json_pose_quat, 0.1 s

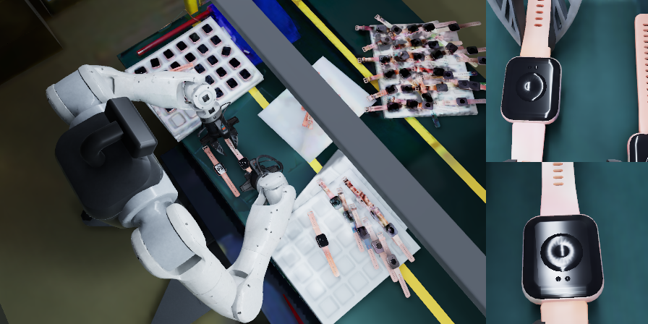R 307 -67 38, 2 57 -82, 100 -4 0, 17. L 283 41 81, 2 -56 -83, -100 -3 0, 39. Camera 90 -350 1278, 16 26 -95, 83 -56 -1
{"right": {"position": [0.307, -0.067, 0.038], "rotation": [0.207, -0.688, -0.662, -0.216], "gripper": 0.017}, "left": {"position": [0.283, 0.041, 0.081], "rotation": [0.204, 0.685, -0.666, 0.212], "gripper": 0.039}}

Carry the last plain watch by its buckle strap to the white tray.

{"right": {"position": [0.309, -0.113, 0.065], "rotation": [0.216, -0.702, -0.639, -0.227], "gripper": 0.000}, "left": {"gripper": 0.040}}
